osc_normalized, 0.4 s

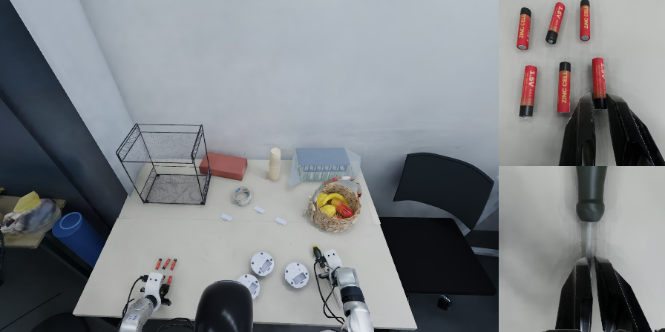R 286 -322 16, 36 12 -92, 26 -97 -2, 4. L 241 285 16, 71 -13 -69, -17 -99 1, 9. Camera -83 -61 1000, 69 4 -72, 3 -100 -3

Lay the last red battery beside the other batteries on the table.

[0.003, 0.009, 0.001, 0.008, 0.000, 0.006, 0.41, 0.001, -0.003, -0.003, 0.002, 0.005, -0.005, 0.45]
